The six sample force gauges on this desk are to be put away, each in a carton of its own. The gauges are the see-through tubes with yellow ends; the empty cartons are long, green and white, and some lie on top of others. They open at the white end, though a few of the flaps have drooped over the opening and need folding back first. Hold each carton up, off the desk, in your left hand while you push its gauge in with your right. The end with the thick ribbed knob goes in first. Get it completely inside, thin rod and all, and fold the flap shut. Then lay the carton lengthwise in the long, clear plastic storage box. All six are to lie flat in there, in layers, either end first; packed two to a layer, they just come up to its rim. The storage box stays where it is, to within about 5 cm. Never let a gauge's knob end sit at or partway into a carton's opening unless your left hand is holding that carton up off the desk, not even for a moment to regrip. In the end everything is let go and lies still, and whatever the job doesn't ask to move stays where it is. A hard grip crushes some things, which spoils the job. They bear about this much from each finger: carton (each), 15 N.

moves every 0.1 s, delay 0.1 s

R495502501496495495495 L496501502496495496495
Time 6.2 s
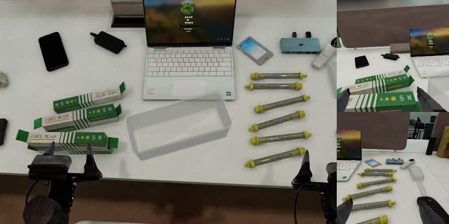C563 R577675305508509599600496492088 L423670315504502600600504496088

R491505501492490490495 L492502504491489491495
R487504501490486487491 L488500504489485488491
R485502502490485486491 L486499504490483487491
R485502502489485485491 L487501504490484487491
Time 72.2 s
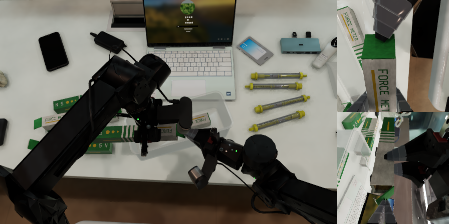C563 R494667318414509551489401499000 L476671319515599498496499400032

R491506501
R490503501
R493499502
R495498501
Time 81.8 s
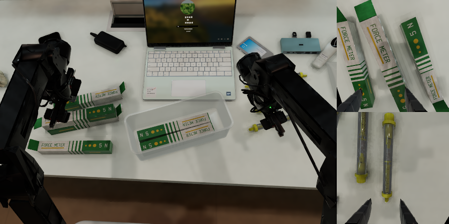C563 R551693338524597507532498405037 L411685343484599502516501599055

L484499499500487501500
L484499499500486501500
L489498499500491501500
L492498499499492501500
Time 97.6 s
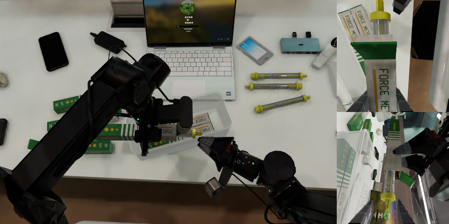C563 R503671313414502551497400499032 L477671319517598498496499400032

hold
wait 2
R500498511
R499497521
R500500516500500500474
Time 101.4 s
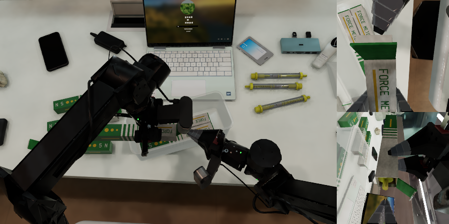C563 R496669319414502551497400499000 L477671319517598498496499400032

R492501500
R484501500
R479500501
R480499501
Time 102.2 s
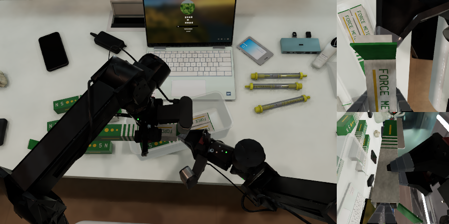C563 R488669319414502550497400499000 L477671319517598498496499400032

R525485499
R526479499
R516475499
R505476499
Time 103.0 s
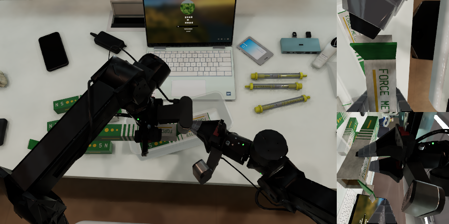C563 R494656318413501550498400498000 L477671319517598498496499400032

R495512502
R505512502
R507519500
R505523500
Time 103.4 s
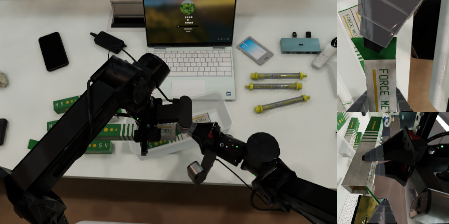C563 R493660319414501551498400498000 L476671319517599499496499400032

R500523498
R497519499
R494514500
R491510500
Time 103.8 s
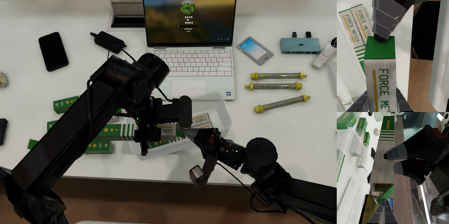C563 R493669319414502551497400499000 L477671319517598498496499400032

R489504500
R489501501
R493499501
R496499501
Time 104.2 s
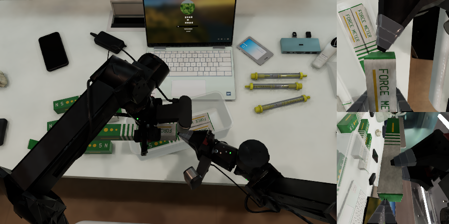C563 R490671319414503551497400500000 L476671319517599499496499400032

R512497500500501500538
R527495500500501499538
R527495499499500499528
R528499498496501496508 L505503505500498501500
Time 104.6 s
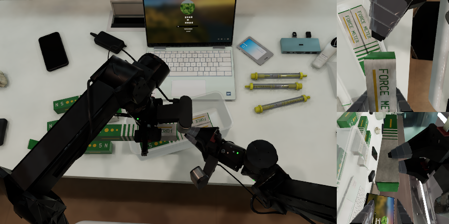C563 R497669319415502552497400499037 L477671319518598498496499400032

R532502497494503493500 L512506510500495501500
R538502498493504491500 L516509513500493501500
R525506498493502493500 L510506510500494501500
R525507496492503492500 L513507514501493501500
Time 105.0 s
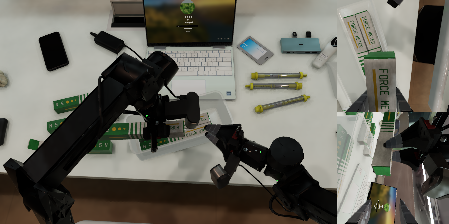C563 R508667318417510556491400504037 L482673321518598498501498400032

R531507496491504490500 L519509518501491502500
R538505496490505488500 L524513521500490502500
R538507496489505488500 L524512521500489502500
R536506495489504489500 L521510520501489501500
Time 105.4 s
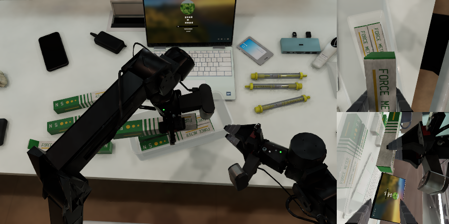C563 R521667317423524559481403514037 L490676328518598500510498401032

R532506495490503490500 L518508516500490502500
R524506495492502492500 L513506513500492502500
R518505495493502493500 L508506509500494502500
R515503495494501495500 L504505506500496502500
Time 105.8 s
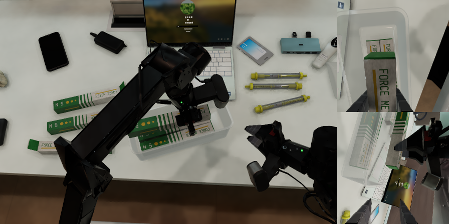C563 R533668316431539561470408526037 L498679334518598502521499402032

R514502496495501496500 L503503505500497502500
R511502496496500497500 L502503504500497502500
R508501497497500497500 L501503504500497502500
R506500497497500498500 L501503504500498502500
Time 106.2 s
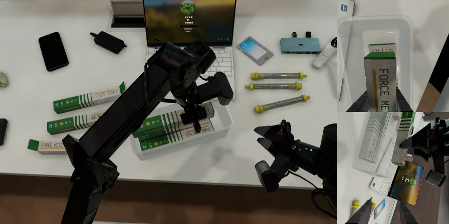C563 R538668315434544561467410530037 L500679335518598503523498403032

R507500497497500498500 L500503504500498502500
R507500497497500498500 L500503503500498502500
R506500497497500498500 L500503503501498502500
R503500498 L499502502
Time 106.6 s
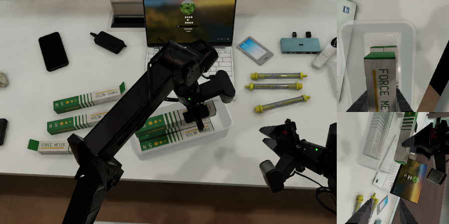C563 R541668315437548561465412533037 L502680336518598503525498403032

R500501498 L499502502
R499500498 L498502502
R499500498 L497502502
R498501498 L497502502
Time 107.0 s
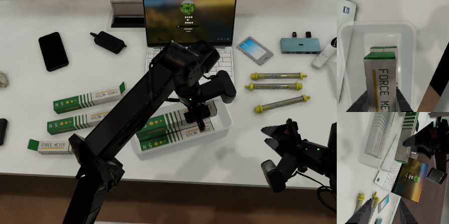C563 R541668315437549560464413533037 L502680336518598503525498403032

R498500498 L498501502
L498501502
hold
hold
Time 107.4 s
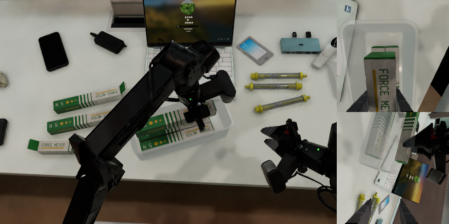C563 R541668314436549560464413534037 L502680336517598504526500403032

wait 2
R510506510494501499500 L497507509503500501500
R520512520488503498500 L495514518506500502500
R521514521488504498500 L495513520507500501500
R520514520487503498500 L497518515508500500500
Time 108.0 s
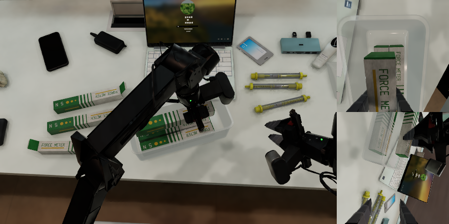C563 R546671320439556556465418545037 L500686340514599507526504404032

R522514522486503497500 L500525507509501499500
R521514519487503497500 L502524505508501499500
R522515518487503497500 L505516506507501498500
R524516521485503497500 L504511505505501498500
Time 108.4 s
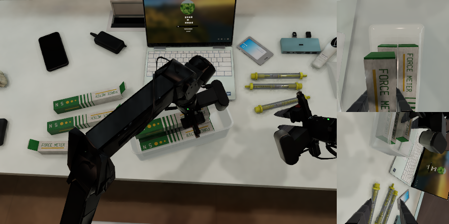C563 R553675328442565549466426558037 L499696341513598513527509404032

R523515519486503497500 L503508504503501498500
R522516517486503496500 L503502503502501498514
R524516519485504496500 L502498502502500498506
R523516518486504496500 L502497501
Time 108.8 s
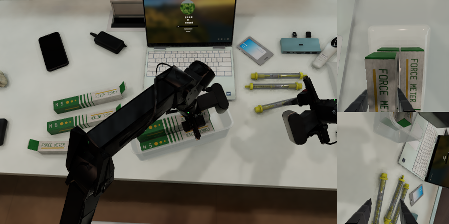C563 R563680338446575538467439572037 L499700342514598515526511404041

R524516517485504496500 L502496501
R524516518484503497500 L502495501
R523515515485503497500 L502495501
R523516514484503497500 L500483499499501497500
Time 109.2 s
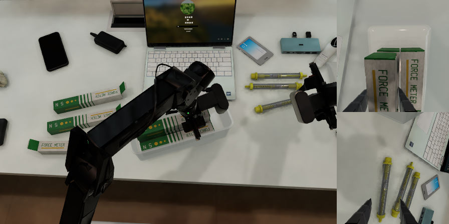C563 R570684346449581528469452582037 L499700342514598516526512404038

R524515517483504496500 L499472496497501496500
R522515514484504496500 L499470493496501496500
R522515512484504497500 L487474491494501495517
R523514514483504497500 L476477489492501494517
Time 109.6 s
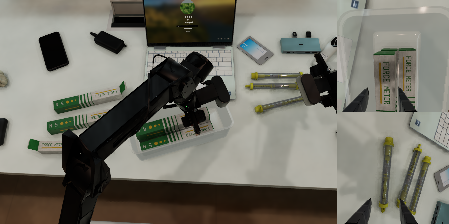C563 R579689355453587516471468590037 L500690341519597514526508404041

R522514511484504497500 L474479491492501493511
R512509499488502498500 L471489495495502497500
R503502492493501500500 L467500498496503500500
R501498493497500500500 L463503500497503502500
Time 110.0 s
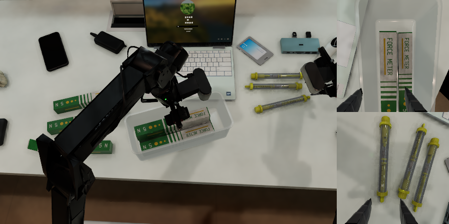C563 R585694360455589506474480594037 L489684340525597507526501404055

R501499496 L472502500498503501500
R501499496 L472501500
R501500496 L469502500499503501500
R501501496 L464502502499503501500
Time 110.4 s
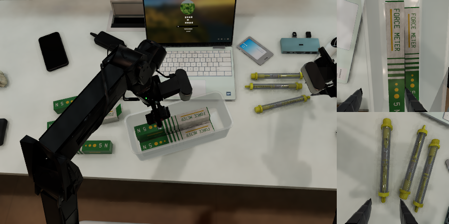C563 R585693360455589505474481595037 L475684341523597505524500403055

R501501497 L472502503
L472502501498503501500
R501498500 L469502500498503501500
R500498500 L463502500498503501500
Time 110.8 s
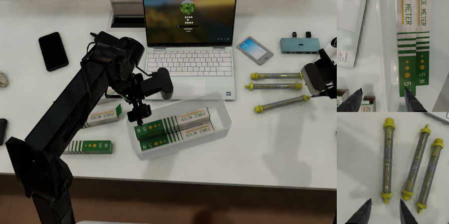C563 R585694359455589503474483595037 L465685343521598505523500403055

R500498500 L472502500
L473503500498503501500
L469504501498503501500
L463505501498503501500
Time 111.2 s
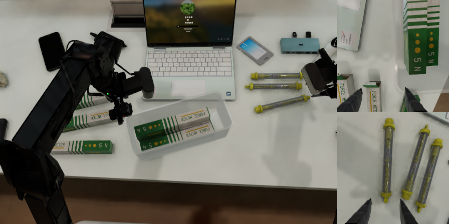C563 R585694359455589504474483595037 L453685345520598505521500402055

L472505500
L474508499498502500500
L473510500498502500500
L472511502498502500500
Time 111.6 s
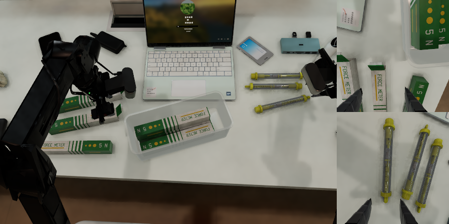C563 R585694359455589504474483595037 L439687347518598504520500402055

L477511502
L486510500
L490509500499502500500
L491509500
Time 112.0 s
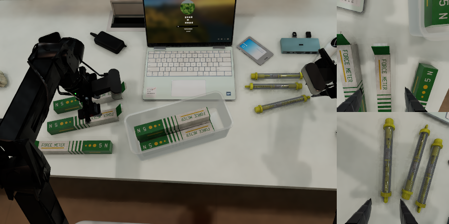C563 R585694359455589504474482595037 L432689348518598504519500402055

L490510500
L491509500
L493508500
L494508500
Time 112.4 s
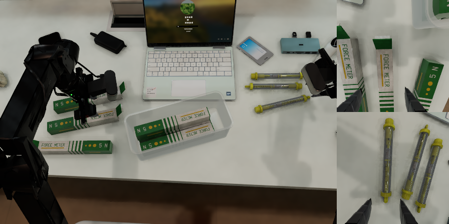C563 R585694359455589504474483595037 L429691348518598504518501402055

L493508499
L493508499498501500500
L496506499
L499505499
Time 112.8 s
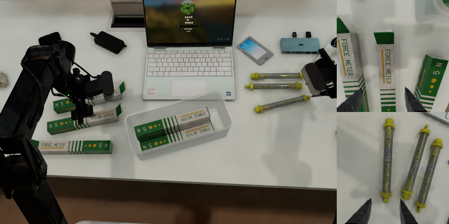C563 R585694359455589504474483595037 L426692349517598503517500402055

L500504498
L500504498
L500504498
L500503499
L500502499
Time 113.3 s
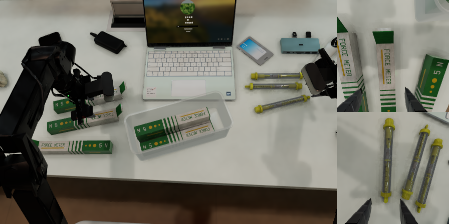C563 R585694359455589504474483595037 L426693349517598503517500401055

hold
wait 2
R498514501500500500493 L502513500499499500495
R496529502500501500493 L504526501499498500495
R496525504500501500495 L503522502500499500493
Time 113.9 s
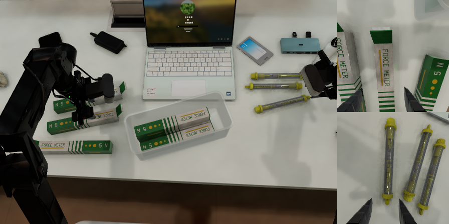C563 R584699358454589502474484595031 L426698348517598500518497402051

R495523506502501499495 L503519504502499500491
R493526504501501500495 L504521504502499500493
R491528504 L505523504
R490522505 L505521505
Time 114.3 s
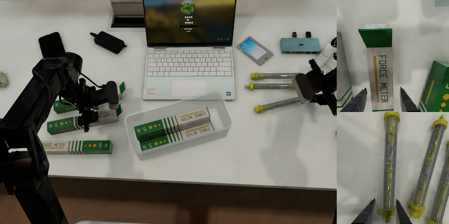C563 R582706359455589503474483595026 L427705348518598501518498402043

R494514503501501500481 L503512504501499500495
R498507502500501500481 L502504503501499500495
R501502502500501500490 L501500502501499500491
R501502502500501500490 L501500501501500500491
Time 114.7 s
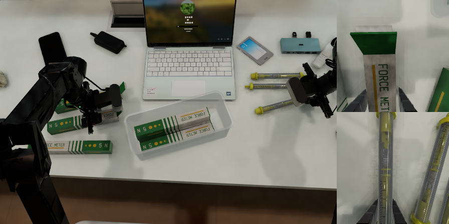C563 R580710359455589504474483595017 L428709349518598501519498402036

R500502501500501500490 L501500501501500500491
R500502501 L501499501501500500491
L501499501501500500495
L501500501501500500495
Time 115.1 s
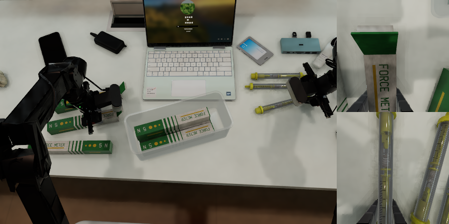C563 R580710359455589504474483595017 L428709349518598501519498402032

R501485497502500501490 L501484500501502500495
R502468494505501501490 L501468500500503500506
R503450485512502502490 L500451497500509500500
R503441478518503503490 L500444493499514500500
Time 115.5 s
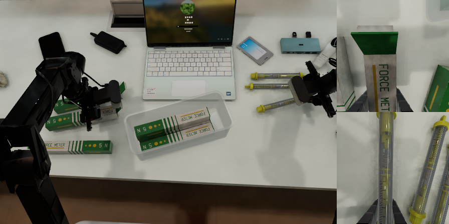C563 R581705357456589508475480595017 L428702350517598503516500401032

R498448477522503504490 L512447484498515500500
R492457480524502504490 L523453477498513500500
R486471484521502504490 L532469475498509500500
R484478488519502504490 L531481476498504500500
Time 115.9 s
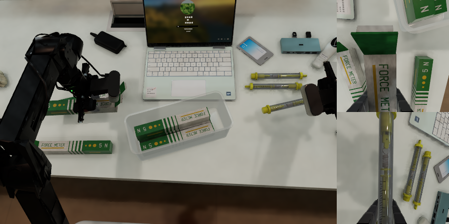C563 R579687347455584531480457588017 L434684345518598500500500400032

R484483490517502504490 L530488479
R481485490516502503490 L530490479
R479486491517502503490 L531490479
R479487491516502503490 L530491480
